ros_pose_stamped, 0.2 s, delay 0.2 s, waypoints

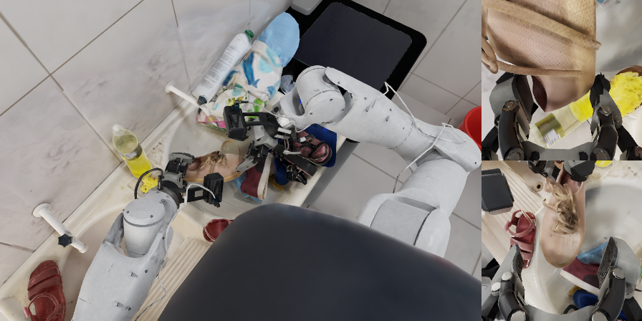R 357 -276 199, 45 61 -65, 72 -68 -14, 93. L 458 -187 137, 33 -71 -63, -28 56 -78, 65. Camera 152 -14 892, 24 -34 -91, -81 -58 0
right_pose: {position: {x: 0.3572, y: -0.2765, z: 0.1988}, orientation: {x: -0.845, y: -0.332, z: -0.354, w: 0.223}}
right_gripper: {position: 0.0927}
left_pose: {position: {x: 0.4582, y: -0.1873, z: 0.1367}, orientation: {x: -0.204, y: 0.878, z: -0.423, w: 0.088}}
left_gripper: {position: 0.0652}

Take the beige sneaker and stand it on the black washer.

right_pose: {position: {x: 0.3674, y: -0.2626, z: 0.1820}, orientation: {x: -0.845, y: -0.333, z: -0.353, w: 0.224}}
right_gripper: {position: 0.0921}
left_pose: {position: {x: 0.4574, y: -0.1873, z: 0.1363}, orientation: {x: -0.205, y: 0.878, z: -0.425, w: 0.080}}
left_gripper: {position: 0.0241}
